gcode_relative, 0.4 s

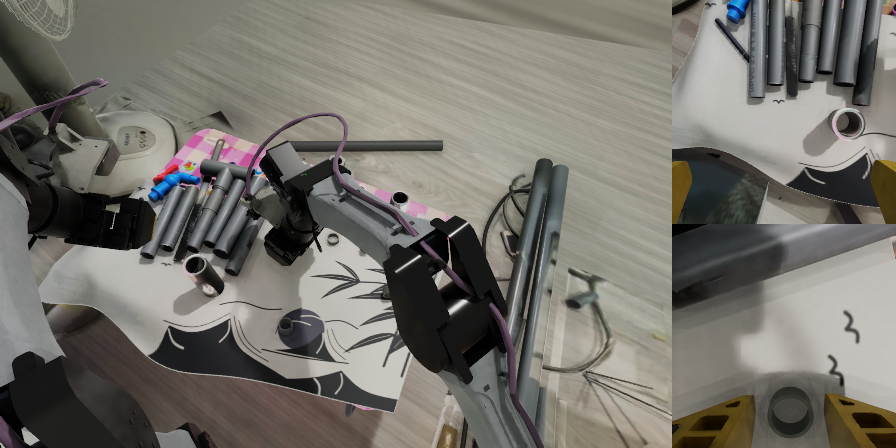R 389 170 19, 14 31 -94, 90 -44 -1, 36. L 276 378 224, 46 1 -89, -2 -100 -1, 94. Camera -11 32 701, 56 7 -83, 12 -99 0

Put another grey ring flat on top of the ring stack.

T1 G91 G1 X-2.9 Y-2.3 Z12.8 A-0.4 B-0.5 C0.8 S10.3
